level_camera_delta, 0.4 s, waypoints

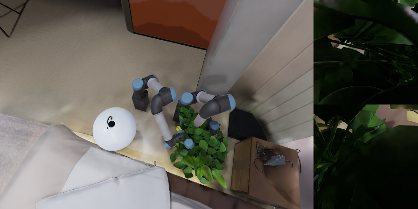R 328 1592 175, 21 94 -26, -92 10 -37, 12. L 549 1580 261, 13 82 -56, -93 -10 -36, 12. Camera 1629, 0 91 42, 100 0 0

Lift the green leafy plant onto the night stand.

R501387496498501499488 L500395500500499500488
